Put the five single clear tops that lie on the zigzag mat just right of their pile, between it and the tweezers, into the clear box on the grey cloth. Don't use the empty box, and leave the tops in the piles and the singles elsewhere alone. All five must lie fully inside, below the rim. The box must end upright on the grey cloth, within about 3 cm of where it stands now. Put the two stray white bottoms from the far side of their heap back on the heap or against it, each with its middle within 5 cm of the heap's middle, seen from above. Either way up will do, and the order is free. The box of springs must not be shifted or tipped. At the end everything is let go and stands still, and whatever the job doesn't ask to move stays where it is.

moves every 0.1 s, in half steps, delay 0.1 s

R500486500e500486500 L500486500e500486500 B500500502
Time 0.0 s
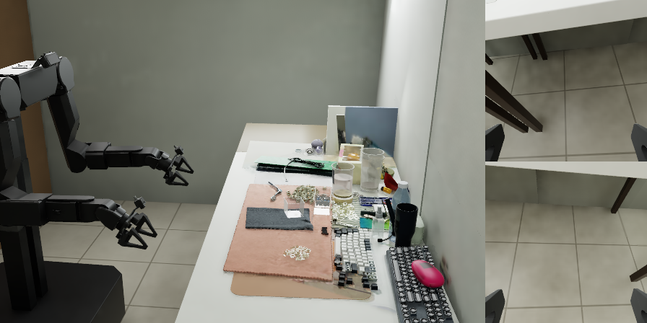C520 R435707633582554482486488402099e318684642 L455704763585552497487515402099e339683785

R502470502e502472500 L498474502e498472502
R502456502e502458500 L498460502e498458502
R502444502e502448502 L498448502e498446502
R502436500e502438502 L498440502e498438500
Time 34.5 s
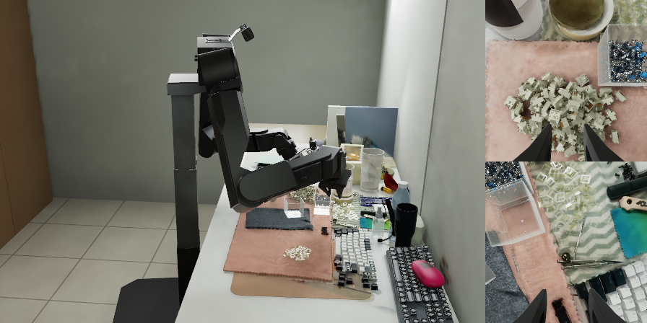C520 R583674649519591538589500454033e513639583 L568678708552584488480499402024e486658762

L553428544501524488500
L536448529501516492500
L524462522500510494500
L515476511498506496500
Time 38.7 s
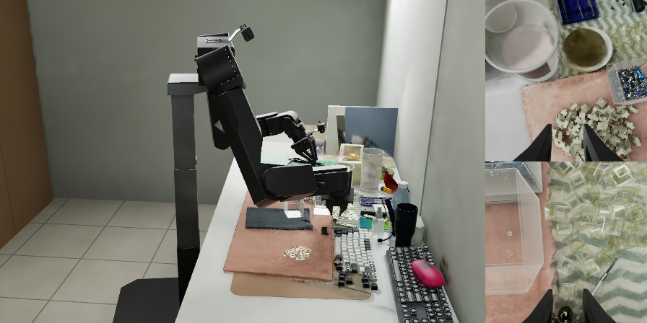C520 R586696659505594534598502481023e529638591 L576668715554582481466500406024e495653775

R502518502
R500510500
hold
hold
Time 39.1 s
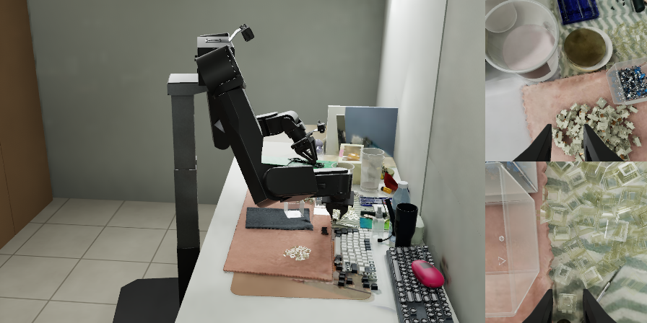C520 R587698659504594534598502481023e530639593 L576668715554582481466500406024e495653775

hold
R500498500500502500486
R500498500500502500486
R498498502500500500492
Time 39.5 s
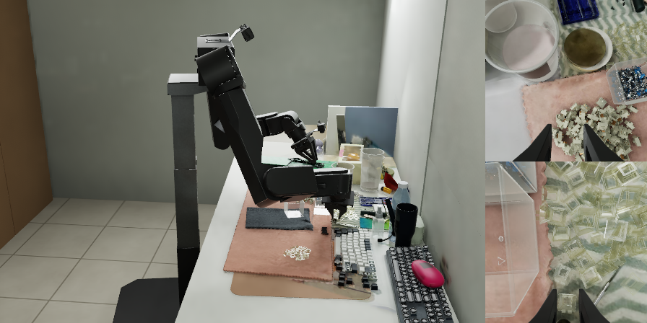C520 R587698659505594534598502481012e530639593 L576668715554582481466500406024e495653775

hold
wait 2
R502492502
R504484500
R503474488
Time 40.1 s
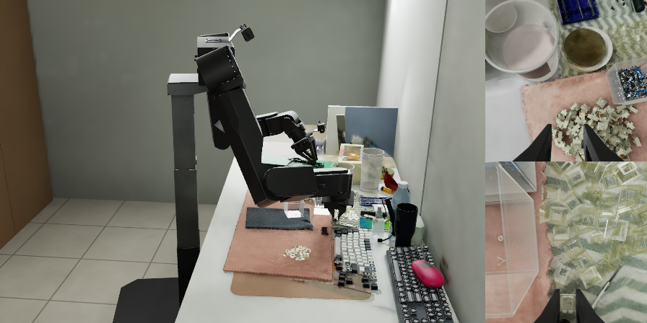C520 R586698659504594533598503480012e530639592 L576668715554582481466500406024e495653775

R502464478
R498446472502496496500
R491438457498494496500
R470426466498484494500
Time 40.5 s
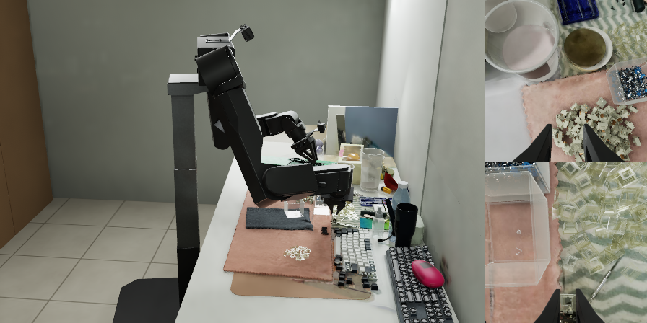C520 R585691656502594534598504483012e529637589 L576668715554582481466500406024e495653775

R449418482500476494500
R427436509500472494500
R408464527498472494500
R386488548500472500500e479492482
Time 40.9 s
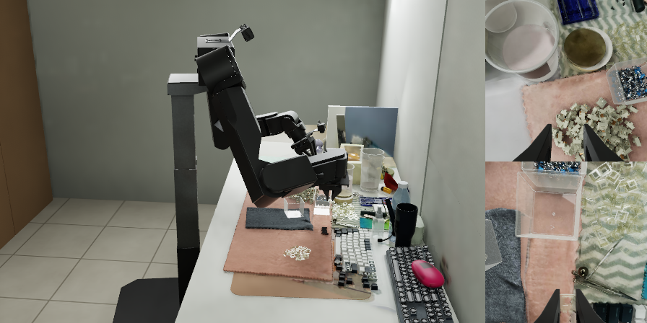C520 R575679657501594534600500498012e527633583 L576668715554582481466500406024e495653775

R384494554502472500500e487492485
R403498537498474498500
R416504530498478498500
R434516521500488500500
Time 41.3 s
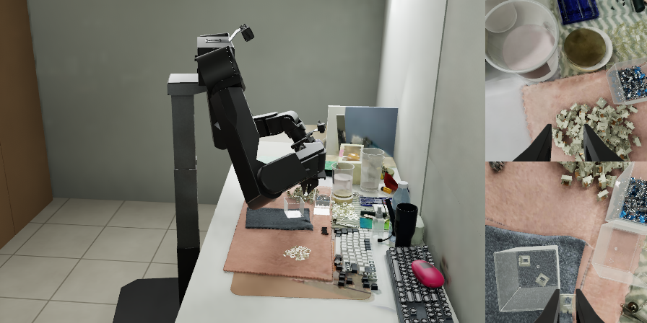C520 R558679665496594533599500513012e524633582 L576668715554582481466500406024e495653775

R453518515e488500495
R473510510e498494494
R484502499
R497496492
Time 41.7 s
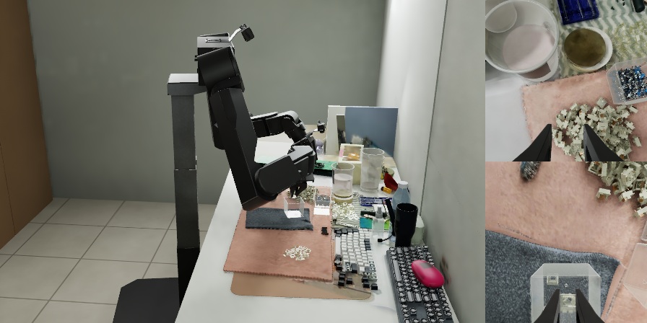C520 R551682668494594534599501516012e523635582 L576668715554582481466500406024e495653775

R499496492
R499496492
R499496492
R498498496
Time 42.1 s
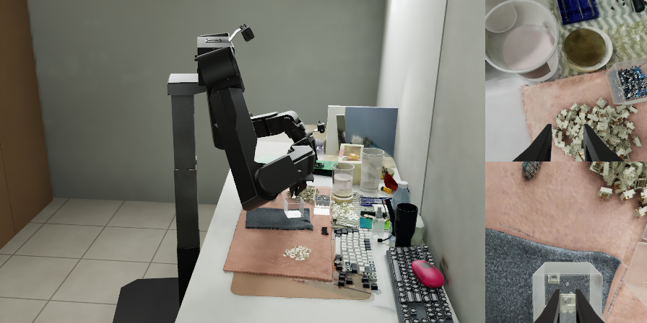C520 R551682668494594534599500516012e523634582 L576668715554582481466500406024e495653775

hold
hold
hold
R500516498
R500534498
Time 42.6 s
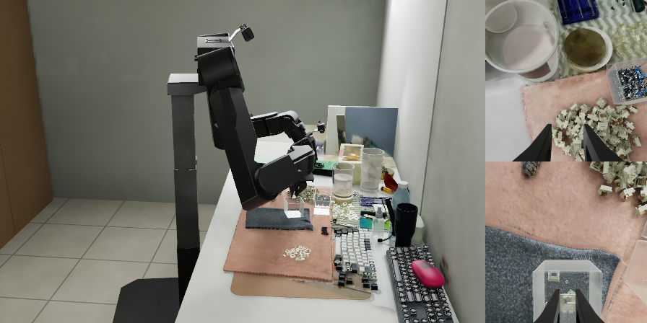C520 R552682668496594534599498517012e522634582 L576668715554582481466500406024e495653775

R496544496
R492554493498502506500
R492538495498502506506
R494520502498504506506
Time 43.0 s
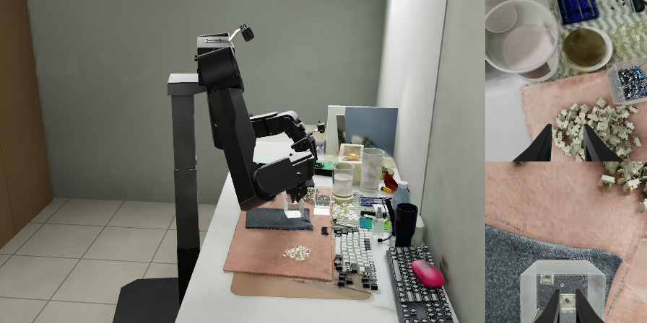C520 R552688666497594534599497517012e521635582 L576668715554582481466500406024e495653775

R493510508500502506505
R493508508
R496508506
R496508506
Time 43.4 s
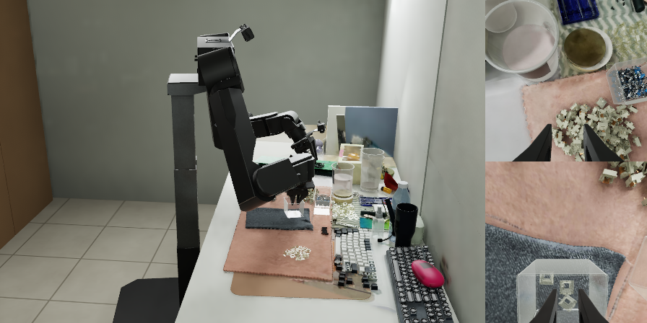C520 R552689666496594533599498517016e521635582 L576668715554582481466500406024e495653775

R500490504
R502470502
R510448503502486498507
R512430503504470496507
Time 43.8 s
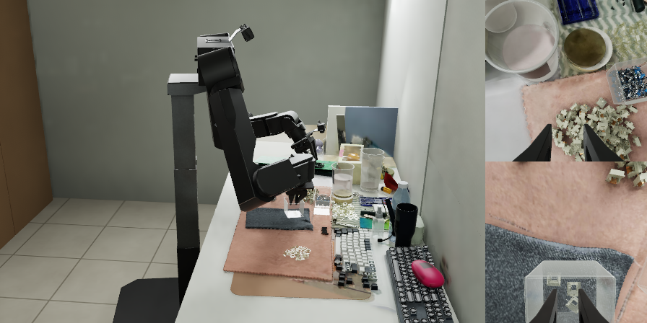C520 R550687667490594534598504519019e525634583 L576668715554582481466500406024e495653775

R557440494504456494505
R586466478504446494500
R609494466498450498500
R610506470498452500500e592466555
